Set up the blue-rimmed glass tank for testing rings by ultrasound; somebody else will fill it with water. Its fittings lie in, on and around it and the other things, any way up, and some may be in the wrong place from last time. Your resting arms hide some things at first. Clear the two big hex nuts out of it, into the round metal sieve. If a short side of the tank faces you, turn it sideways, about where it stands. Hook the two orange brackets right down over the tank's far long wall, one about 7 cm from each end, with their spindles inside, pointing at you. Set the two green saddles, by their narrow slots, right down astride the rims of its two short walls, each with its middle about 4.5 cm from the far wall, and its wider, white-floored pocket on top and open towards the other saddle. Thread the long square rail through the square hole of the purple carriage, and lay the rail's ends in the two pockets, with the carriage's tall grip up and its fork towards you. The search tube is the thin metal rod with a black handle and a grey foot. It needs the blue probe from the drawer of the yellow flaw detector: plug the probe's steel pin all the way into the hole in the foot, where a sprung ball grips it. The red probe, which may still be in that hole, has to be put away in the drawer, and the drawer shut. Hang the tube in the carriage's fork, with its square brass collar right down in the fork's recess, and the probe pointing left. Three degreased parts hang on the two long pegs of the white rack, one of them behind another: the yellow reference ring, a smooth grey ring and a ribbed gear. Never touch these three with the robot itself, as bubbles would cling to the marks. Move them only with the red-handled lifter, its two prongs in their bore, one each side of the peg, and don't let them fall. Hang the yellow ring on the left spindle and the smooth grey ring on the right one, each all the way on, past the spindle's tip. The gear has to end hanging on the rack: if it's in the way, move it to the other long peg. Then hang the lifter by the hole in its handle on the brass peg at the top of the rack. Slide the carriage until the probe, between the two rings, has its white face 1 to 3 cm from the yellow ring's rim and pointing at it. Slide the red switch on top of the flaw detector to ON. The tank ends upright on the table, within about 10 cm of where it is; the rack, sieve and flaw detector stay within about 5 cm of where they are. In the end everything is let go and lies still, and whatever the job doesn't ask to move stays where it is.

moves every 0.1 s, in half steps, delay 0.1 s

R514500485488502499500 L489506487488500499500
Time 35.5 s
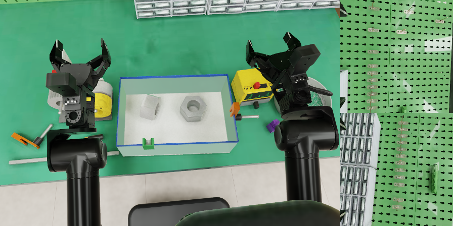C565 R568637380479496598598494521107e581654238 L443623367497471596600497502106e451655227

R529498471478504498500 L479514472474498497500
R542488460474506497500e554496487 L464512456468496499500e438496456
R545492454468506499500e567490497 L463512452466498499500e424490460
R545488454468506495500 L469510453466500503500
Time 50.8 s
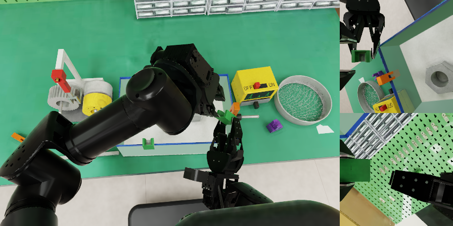C565 R542660322515471595563429469034e602650225 L532646322552585496531486594041e443619274

hold
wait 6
L510518497
L519532496
L519538494500498500500
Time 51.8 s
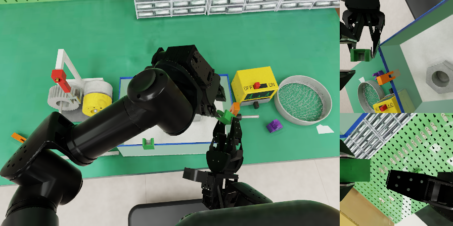C565 R542659322515471595563429468034e602650225 L534649322552585496531486594041e443620273

L515530495
L506518497
L506514499
L506516499e509516493
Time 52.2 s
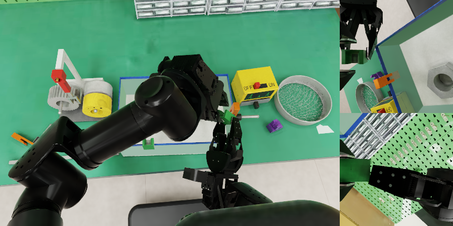C565 R542659322515471595563429468034e602650225 L536653322553585496530486594041e445622272

L508518497e509516491
L508516497
L508512501
L508514501
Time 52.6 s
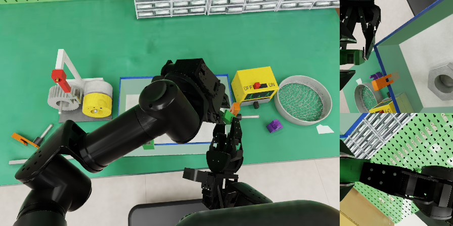C565 R542659322515471595563429468034e602650225 L538655321553585496530486594041e447624272

L506512499
L502506498
L500502500
L500502500502500500460
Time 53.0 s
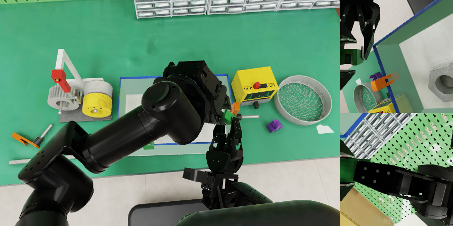C565 R542659322515471595563429468034e602650225 L539656321553585496530486594041e447624271

L500502500502500500460
L498502500500500500472
L498502500500500500476
L498502500500500500476
